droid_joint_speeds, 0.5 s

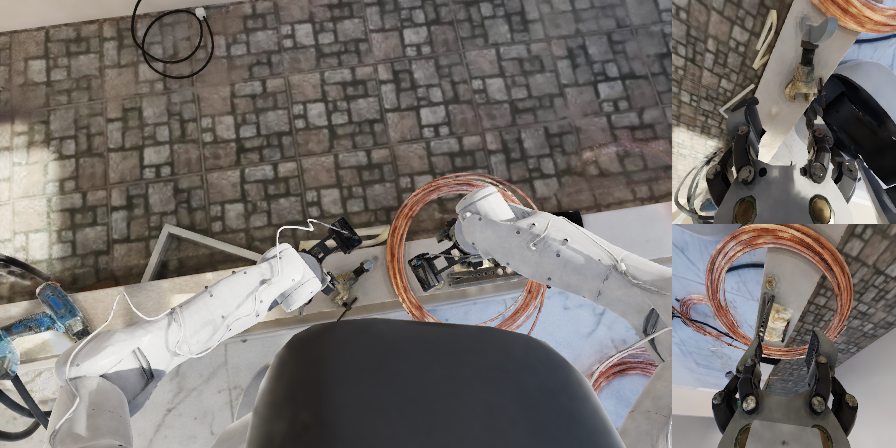R joints -9 -48 -21 -88 -64 -52 36, 385 -217 184, 0 -1 -100, 86 52 -1, 64. L joints 57 -66 -23 -86 54 7 -57, 337 58 121, 20 -23 -95, -74 -67 0, 60. Camera 176 25 1194, 24 1 -97, 5 -100 0

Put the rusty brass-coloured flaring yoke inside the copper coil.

[0.10, -0.47, -0.14, -0.08, 0.48, 0.26, 0.47, 0.46, 0.21, 0.72, -0.15, -0.46, -0.18, -0.17, 0.20, 0.50]
